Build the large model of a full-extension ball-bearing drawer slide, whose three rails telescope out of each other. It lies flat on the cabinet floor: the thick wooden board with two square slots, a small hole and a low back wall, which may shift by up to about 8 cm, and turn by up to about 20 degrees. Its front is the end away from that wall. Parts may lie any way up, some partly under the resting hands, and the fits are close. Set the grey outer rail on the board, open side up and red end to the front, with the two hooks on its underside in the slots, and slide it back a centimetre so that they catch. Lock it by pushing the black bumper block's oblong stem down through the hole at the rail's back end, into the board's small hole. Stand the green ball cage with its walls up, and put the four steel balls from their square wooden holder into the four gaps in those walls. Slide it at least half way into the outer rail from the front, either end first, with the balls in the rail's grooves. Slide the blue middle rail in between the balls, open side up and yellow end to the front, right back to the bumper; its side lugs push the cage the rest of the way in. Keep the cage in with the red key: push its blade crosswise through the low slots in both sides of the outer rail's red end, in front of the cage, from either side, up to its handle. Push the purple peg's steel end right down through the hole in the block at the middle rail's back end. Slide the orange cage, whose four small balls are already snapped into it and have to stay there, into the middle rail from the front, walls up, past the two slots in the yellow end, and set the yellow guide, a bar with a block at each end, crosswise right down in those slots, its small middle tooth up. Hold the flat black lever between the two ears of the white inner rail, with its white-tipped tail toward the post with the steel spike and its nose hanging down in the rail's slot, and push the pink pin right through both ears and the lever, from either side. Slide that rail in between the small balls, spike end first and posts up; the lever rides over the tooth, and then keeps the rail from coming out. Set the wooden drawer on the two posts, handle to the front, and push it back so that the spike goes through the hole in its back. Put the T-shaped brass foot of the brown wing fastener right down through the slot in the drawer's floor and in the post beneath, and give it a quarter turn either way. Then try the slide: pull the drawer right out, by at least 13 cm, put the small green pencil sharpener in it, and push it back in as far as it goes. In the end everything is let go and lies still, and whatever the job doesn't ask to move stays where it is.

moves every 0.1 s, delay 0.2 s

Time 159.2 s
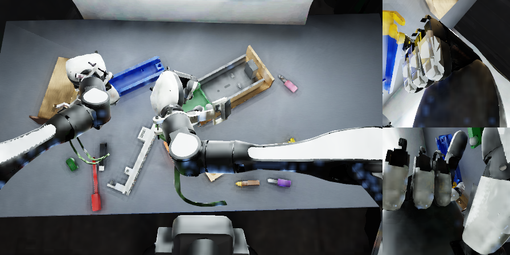C573 R499684321516598512552502414024 L438706340545587520454503589057

L494489508504499500490
L494489508504498500490
L494492506
L497496503
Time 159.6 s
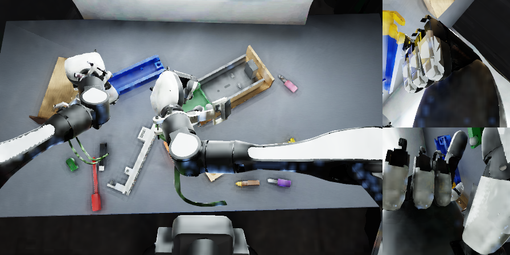C573 R499684321516598512552502414024 L437704341544587522453502589057

L500498501
hold
hold
hold
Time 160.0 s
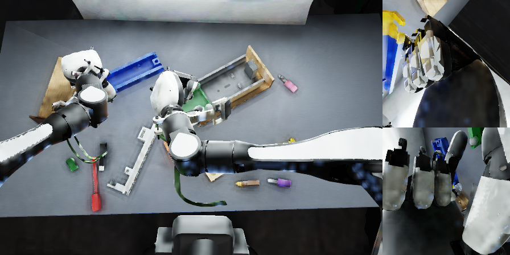C573 R499684321516598512552502414024 L436703342544587524453500588057

hold
R514501500 L503493491
R530501500 L506486481499500500490
R537501501 L507484479
R542499504 L506487476499499500490
R543499504 L506489471499498501490
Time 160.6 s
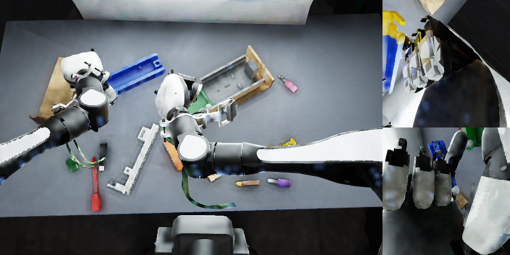C573 R504684320516598511553501415024 L438700338544587523453500588057

R544499503 L507490468
R532499503 L505494479
R532499503 L504496479
R536499502 L505496473500498500490
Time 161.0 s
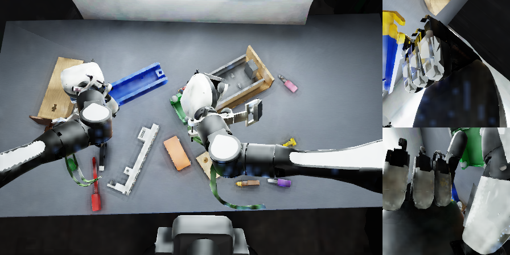C573 R518685320516598511552501415024 L441696328543587523452501587057

R540500500 L505496467
R533499503 L505499477
R533498503 L504499478
R536498502 L504499473501500500490
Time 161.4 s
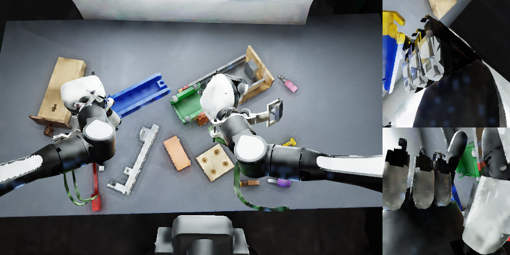C573 R529685320516598511552501415024 L443694318543587524450501586057

R540500500 L504499466
R533498502 L504500476
R532497503 L503507480500500501490
R530499502 L504512480
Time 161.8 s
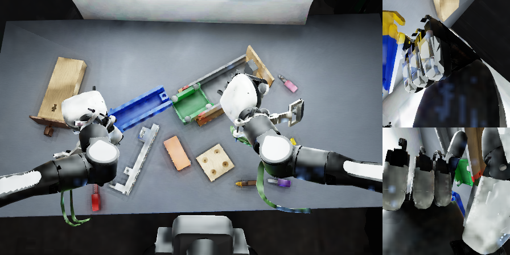C573 R541686320516598511552501415024 L445694308543587525449500586057

R529500500 L503515477499499501490
R526498501 L506512482
R516497501 L506512492
R506498501 L504513498
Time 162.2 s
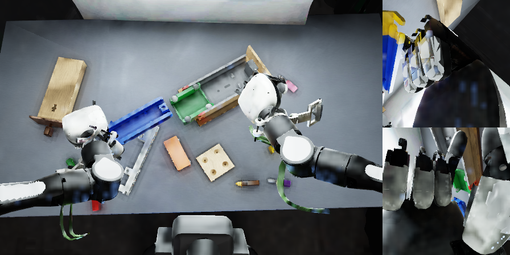C573 R550686320516598511552501415024 L445697302542587527447499585057

L503513499
L502511500
L501509500
L501509501
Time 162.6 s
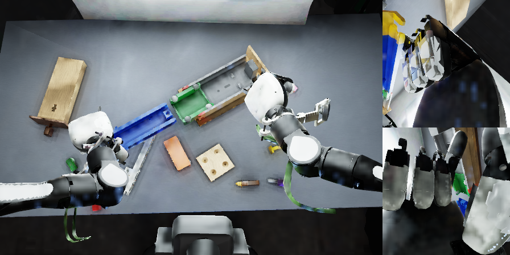C573 R553685321517598512552501414024 L447701300543586526448500585057

L501508501
L502506501
L504503502
L502501502
